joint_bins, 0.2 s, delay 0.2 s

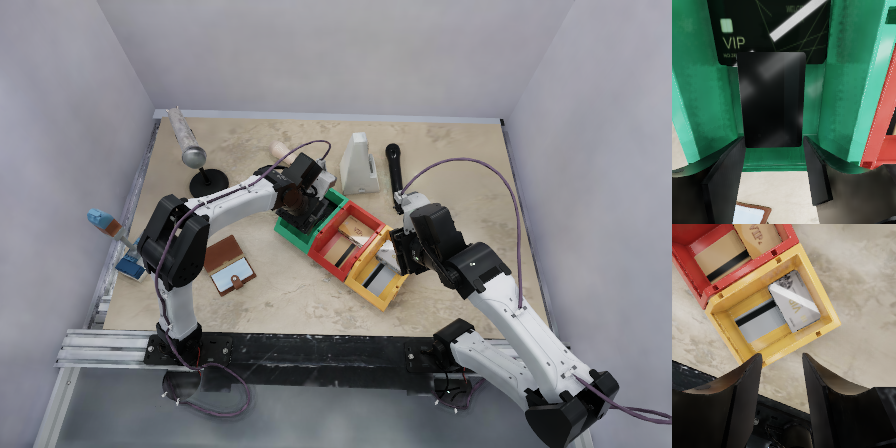R joints 31 48 50 -53 5 6, 189 -197 168, 57 26 -78, 42 -91 0, 40. L joints -38 110 81 -40 -1 -1, 325 59 53, 29 -21 -93, -59 -81 0, 53. Camera -164 -41 950, 48 1 -88, 2 -100 1

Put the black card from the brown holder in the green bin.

128 128 128 128 128 128 116 128 128 128 128 128 128 202
